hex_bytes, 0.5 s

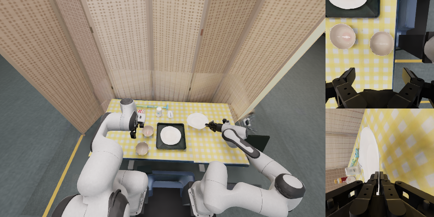R 442 1029 631, -64 54 54, 41 84 -36, 3. L -185 841 449, 1 100 -4, -2 -4 -100, 85. Camera 1151, 1 78 63, 100 -2 0

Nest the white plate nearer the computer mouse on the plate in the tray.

7357C88728147947C3FEF800800800800800800004
